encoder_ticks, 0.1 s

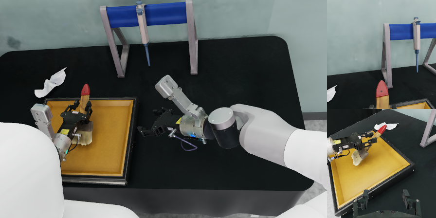R joints 72 57 -107 -106 77 1 11, 398 -28 139, 31 83 -46, 86 -45 -23, 68. L joints -1 51 45 -109 -43 -10 38, 461 206 120, 97 -12 -21, -12 -99 1, 36. Camera 11 -208 875, 50 17 -85, 9 -99 -14
2872,2696,828,842,2923,2064,2174,68,2033,2634,2564,806,1563,1934,2480,36

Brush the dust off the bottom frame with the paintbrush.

2872,2696,828,842,2923,2064,2174,69,1971,2593,2558,874,1552,1954,2440,0
